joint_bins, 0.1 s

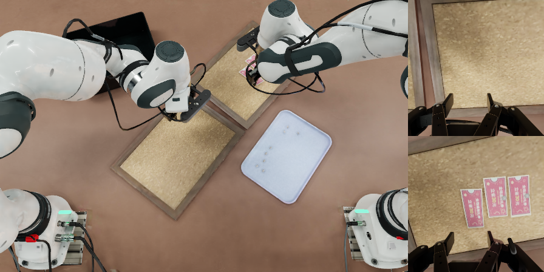R joints 27 28 8 -117 -7 145 3, 487 -183 56, 0 0 -100, 61 -79 0, 65. L joints -53 21 2 -127 1 148 80, 352 106 65, 0 1 -100, -75 66 1, 65. Camera -91 12 1038, 34 1 -94, 0 -100 -1

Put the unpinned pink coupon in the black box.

128 128 128 128 128 128 128 185 128 128 128 128 128 128 128 186
